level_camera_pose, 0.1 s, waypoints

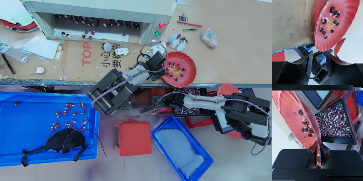R 739 770 67, 32 81 50, -51 59 -63, 6. L 300 743 286, 61 73 31, 65 -69 32, 37. Camera 827, 18 95 24, 98 -19 0
R685692267532581550449559437006 L575686322561573531565431532037

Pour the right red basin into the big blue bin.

R693697260534590529438544435000 L575686321561572531565431532037
